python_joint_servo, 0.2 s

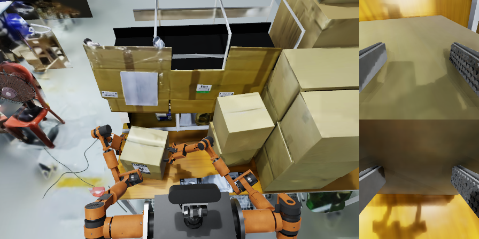R joints 140 -98 -120 -65 47 76 -43, 488 131 180, 19 68 -71, 97 -22 6, 73. L joints -126 -97 74 -96 -6 121 -69, 552 390 193, 21 -32 -92, 93 -21 29, 72. Camera -146 42 1503, 57 -1 -82, -4 -100 -1
right.servo_j([2.437, -1.709, -2.101, -1.141, 0.827, 1.334, -0.744])
right.gripper.move(0.073)
left.servo_j([-2.202, -1.702, 1.297, -1.682, -0.108, 2.108, -1.199])
left.gripper.move(0.072)

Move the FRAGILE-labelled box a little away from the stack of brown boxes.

right.servo_j([2.454, -1.723, -2.092, -1.139, 0.835, 1.343, -0.740])
left.servo_j([-2.224, -1.698, 1.286, -1.689, -0.111, 2.142, -1.206])
